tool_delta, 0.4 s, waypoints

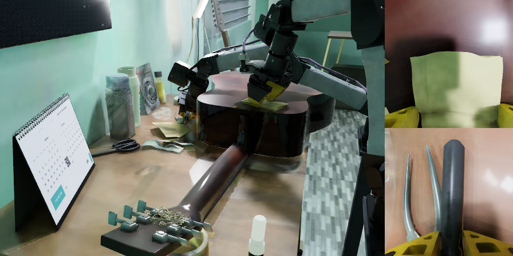R -15 415 1193, -22 80 55, 96 27 -1, 17. L 196 276 921, -21 96 18, 67 0 74, 65. Camera 433, 0 36 93, 100 -1 0

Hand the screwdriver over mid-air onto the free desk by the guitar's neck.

R496505504497499498495 L499500500500499500519
